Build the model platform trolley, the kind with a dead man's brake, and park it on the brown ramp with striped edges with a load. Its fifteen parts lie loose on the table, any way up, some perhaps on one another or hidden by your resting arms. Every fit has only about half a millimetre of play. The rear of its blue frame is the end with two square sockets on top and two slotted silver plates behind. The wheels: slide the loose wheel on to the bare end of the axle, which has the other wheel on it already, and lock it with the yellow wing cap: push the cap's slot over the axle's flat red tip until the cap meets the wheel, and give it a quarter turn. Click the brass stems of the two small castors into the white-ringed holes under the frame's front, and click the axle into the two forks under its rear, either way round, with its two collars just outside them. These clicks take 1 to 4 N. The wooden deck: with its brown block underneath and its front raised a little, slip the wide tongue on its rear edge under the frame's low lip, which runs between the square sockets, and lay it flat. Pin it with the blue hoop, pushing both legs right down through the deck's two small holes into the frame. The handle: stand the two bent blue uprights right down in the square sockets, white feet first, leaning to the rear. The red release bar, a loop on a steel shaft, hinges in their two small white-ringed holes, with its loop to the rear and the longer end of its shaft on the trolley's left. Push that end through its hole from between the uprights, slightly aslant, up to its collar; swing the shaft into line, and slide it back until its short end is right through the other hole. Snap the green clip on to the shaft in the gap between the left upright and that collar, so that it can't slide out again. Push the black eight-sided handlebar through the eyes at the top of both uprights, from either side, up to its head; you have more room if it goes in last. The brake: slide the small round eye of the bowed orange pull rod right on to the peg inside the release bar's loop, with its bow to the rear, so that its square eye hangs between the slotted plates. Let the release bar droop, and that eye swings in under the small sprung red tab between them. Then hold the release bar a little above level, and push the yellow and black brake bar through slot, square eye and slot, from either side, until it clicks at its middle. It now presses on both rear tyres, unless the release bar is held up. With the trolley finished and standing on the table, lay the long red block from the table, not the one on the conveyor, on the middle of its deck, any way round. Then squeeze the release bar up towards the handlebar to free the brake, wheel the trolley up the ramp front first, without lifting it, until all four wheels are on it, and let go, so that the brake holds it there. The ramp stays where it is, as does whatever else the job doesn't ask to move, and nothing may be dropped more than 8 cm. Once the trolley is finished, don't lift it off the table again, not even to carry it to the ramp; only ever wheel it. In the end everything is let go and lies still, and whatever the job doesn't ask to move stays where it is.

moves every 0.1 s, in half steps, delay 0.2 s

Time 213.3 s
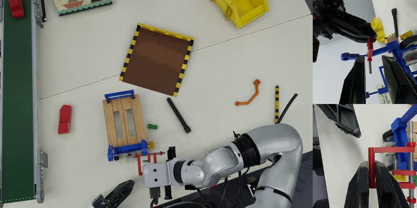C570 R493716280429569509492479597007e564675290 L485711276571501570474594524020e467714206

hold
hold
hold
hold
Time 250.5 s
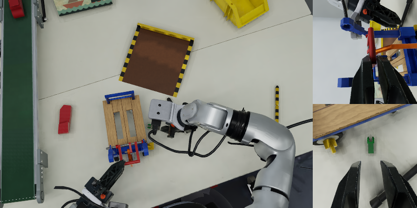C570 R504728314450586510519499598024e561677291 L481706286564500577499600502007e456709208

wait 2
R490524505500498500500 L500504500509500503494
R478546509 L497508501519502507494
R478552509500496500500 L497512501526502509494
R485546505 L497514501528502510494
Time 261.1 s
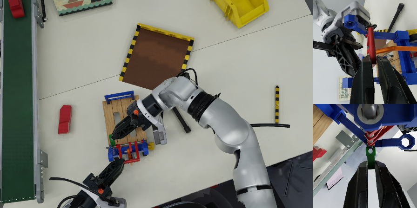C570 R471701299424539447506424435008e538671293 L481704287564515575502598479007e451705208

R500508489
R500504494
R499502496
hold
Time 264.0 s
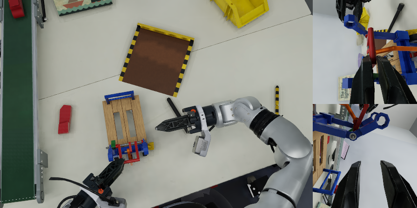C570 R499697305403499476507403476024e571679286 L481704287564515575502598479007e451705208

R540488508469528523500
R542490508469528523500
R542492508469528521500
R543496509469528521500
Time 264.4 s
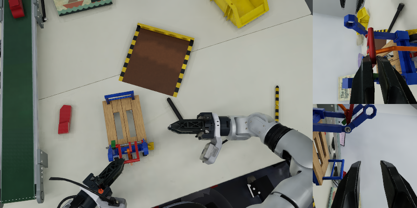C570 R507697306401484498516401495024e579680279 L481704287564515575502598479007e451705208

R545498510467530520500
R543500509467530520500
R544502507467530520500
R546504508467528520500
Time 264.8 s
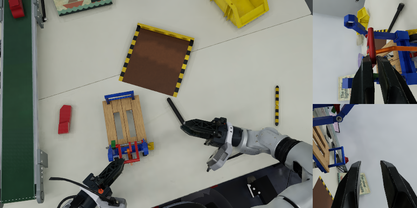C570 R515697308404476517526404509024e583680274 L481704287564515575502598479007e451705208

R549508507468528518500
R549510507466528518500
R547514504466528518500
R547514506465530520500
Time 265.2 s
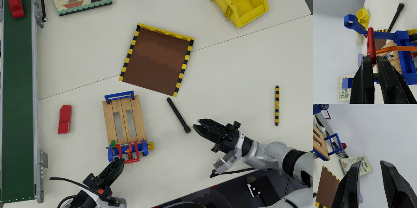C570 R524699309414470540541411522024e587678269 L481704287564515575502598479007e451705208

R549516505464530517500
R549516505464528517500
R550518503464528517500
R548520502464528519500
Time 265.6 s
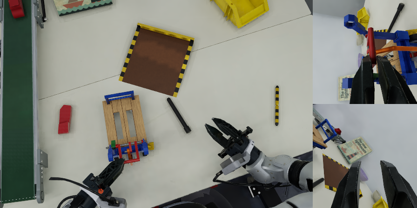C570 R533701311426471561554422530024e589677266 L481704287564515575502598479007e451705208

R551522501464528519500
R551522501464528519500
R551524499462528516500
R551526499462528516500
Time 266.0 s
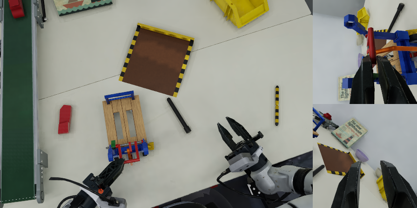C570 R541703312441477577568435533024e590675264 L481704287564515575502598479007e451705208

R551528499462528518500
R551528499462528518500
R552530497462530518500
R550532497462530518500e505486485
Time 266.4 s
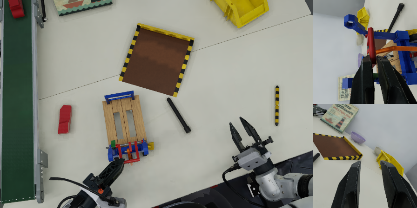C570 R549706313454487588579448533024e591673263 L481704287564515575502598479007e451705208

R551534495460528518500e505486485
R549530498464528517500
R546526502466528518500
R547532498464528519500
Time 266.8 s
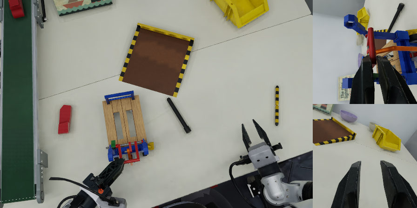C570 R559711314474505596590465526024e592670261 L481704287564515575502598479007e451705208

R553536493462528518500
R554540492462528518500
R554542492462530518500
R554544492460530516500
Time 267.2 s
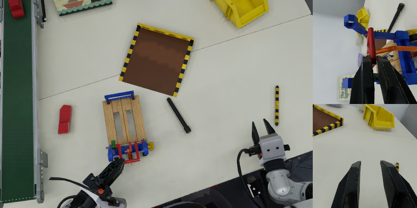C570 R567715315488521597597480516024e591666261 L481704287564515575502598479007e451705208

R554544492460530516500
R550542492463528514500
R546540491467524514500
R538538488473520511500
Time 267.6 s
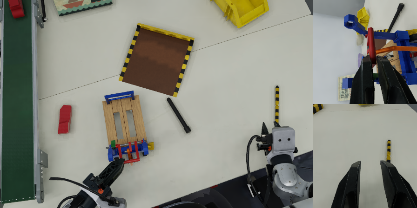C570 R575721315501539592600492502024e591663262 L481704287564515575502598479007e451705208

R527526489481512506500
R520520490484510503500
R520518492487508502500
R520520490486510504500
